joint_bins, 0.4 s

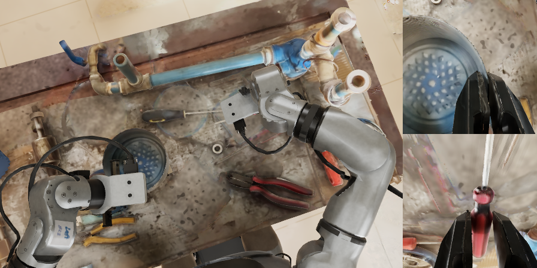R joints -106 -60 98 1 20 46 74, 311 -191 48, 1 -18 -98, 100 1 0, 19. L joints -84 89 -54 -25 -48 35 -76, 212 105 116, -11 -57 -81, -98 19 0, 5. Camera 160 3 761, 19 -6 -98, -30 -95 0

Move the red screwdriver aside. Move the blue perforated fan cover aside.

130 138 129 151 127 123 133 0 128 125 127 110 125 126 132 0
